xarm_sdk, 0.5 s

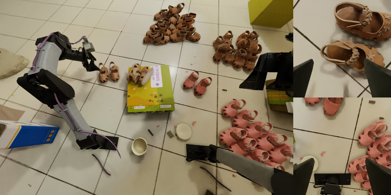R 277 -354 310, 50 -2 -87, 1 -100 2, 87. L 503 423 109, 41 -57 -71, -86 -50 -10, 87. Camera 93 8 612, 34 7 -94, 9 -100 -4
right.set_servo_cartesian([276.8, -354.2, 310.1, 178.5, -29.8, 1.3])
right.set_gripper_position(850)
left.set_servo_cartesian([503.4, 423.0, 108.9, -172.3, -44.5, -65.1])
left.set_gripper_position(846)

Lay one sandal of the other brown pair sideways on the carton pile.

right.set_servo_cartesian([276.9, -354.1, 310.2, 178.5, -29.8, 1.4])
left.set_servo_cartesian([505.2, 418.5, 111.2, -172.4, -45.7, -65.5])
left.set_gripper_position(850)
